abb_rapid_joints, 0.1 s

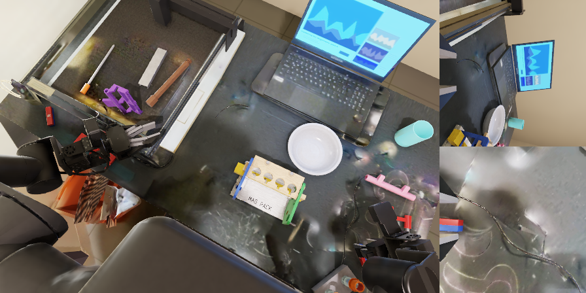R joints 8 -38 11 -108 43 62 81, 317 -381 63, 2 7 -100, 73 -68 -3, 37. L joints 24 74 -46 -95 50 -52 0, 297 310 159, 80 -55 -22, -55 -83 8, 32. Camera 166 16 899, 24 13 -96, 49 -87 0
T_ROB_R: MoveAbsJ [7.6,-38.3,11.4,-108.0,43.1,62.5,81.0], vmax, fine, tool0;
T_ROB_R: g_MoveTo 36.6;
T_ROB_L: MoveAbsJ [24.4,74.2,-46.4,-95.4,49.7,-51.5,-0.4], vmax, fine, tool0;
T_ROB_L: g_MoveTo 32.0;

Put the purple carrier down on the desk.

T_ROB_R: MoveAbsJ [7.4,-38.2,11.9,-107.6,43.8,63.2,80.6], vmax, fine, tool0;
T_ROB_R: g_MoveTo 37.4;
T_ROB_L: MoveAbsJ [26.3,73.0,-46.4,-94.0,49.2,-54.9,3.5], vmax, fine, tool0;
T_ROB_L: g_MoveTo 31.6;
